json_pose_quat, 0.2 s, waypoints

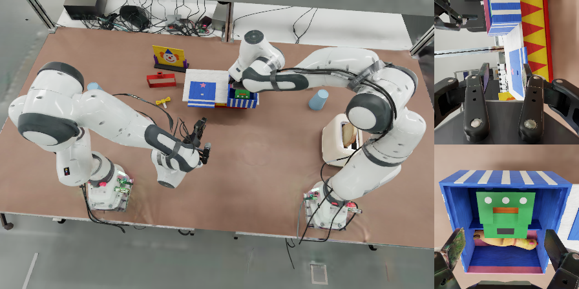R 449 -89 218, 13 0 -99, -3 100 0, 85. L 244 85 200, 92 -30 -25, -22 10 -97, 40. Camera -292 -4 1190, 40 2 -92, 8 -100 2
{"right": {"position": [0.449, -0.089, 0.218], "rotation": [0.063, -0.013, 0.998, -0.001], "gripper": 0.085}, "left": {"position": [0.244, 0.085, 0.200], "rotation": [0.367, -0.454, 0.646, -0.492], "gripper": 0.040}}

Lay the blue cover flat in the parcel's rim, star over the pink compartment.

{"right": {"position": [0.403, -0.138, 0.248], "rotation": [0.055, -0.008, 0.998, 0.003]}, "left": {"position": [0.279, 0.115, 0.159], "rotation": [0.392, -0.447, 0.610, -0.524]}}
